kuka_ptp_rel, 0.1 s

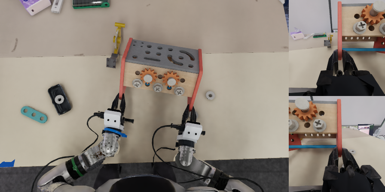R joints 1 -54 44 -38 31 -5 -69, 261 -166 98, 98 -19 -9, -19 -98 0, 10. L joints -17 40 -50 -30 -34 5 51, 303 61 100, 98 -18 -8, -19 -98 0, 10. Camera 103 -6 847, 26 -1 -97, -2 -100 1

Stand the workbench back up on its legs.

R: PTP_REL {A1 -0.55, A2 -0.05, A3 -0.32, A4 0.67, A5 2.93, A6 0.72, A7 0.73}
R: GRIP(0.0)
L: PTP_REL {A1 -0.74, A2 -0.41, A3 0.20, A4 0.95, A5 -2.27, A6 1.57, A7 -0.12}
L: GRIP(0.0)
